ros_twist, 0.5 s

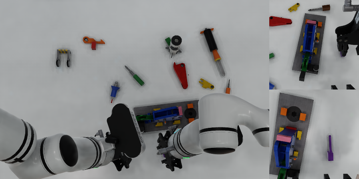R 209 -14 87, -6 18 -98, -97 -26 1, 28. L 225 78 112, 9 -32 -94, -96 -27 0, 21. Camera 168 60 929, 24 -1 -97, -6 -100 0

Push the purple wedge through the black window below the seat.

right_twist: {linear: {x: 0.002, y: -0.017, z: -0.111}, angular: {x: -0.09, y: 0.02, z: 0.06}}
right_gripper: {position: 0.022}
left_twist: {linear: {x: 0.000, y: 0.000, z: 0.000}, angular: {x: 0.00, y: 0.00, z: 0.00}}
left_gripper: {position: 0.021}
